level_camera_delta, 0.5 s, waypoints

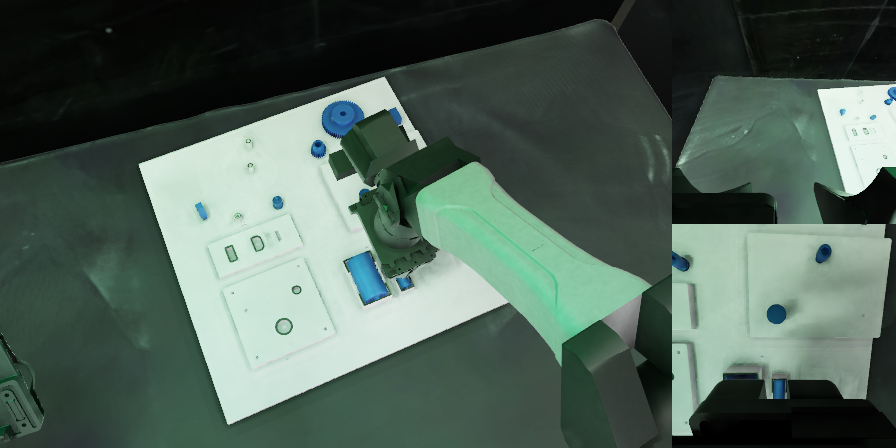R 82 733 271, -5 98 20, 92 -4 40, 1. L -306 544 93, -24 66 72, 95 0 32, 73. Camera 767, 0 91 42, 100 0 0

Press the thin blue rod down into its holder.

R498444504511500507537 L500500500500500500500
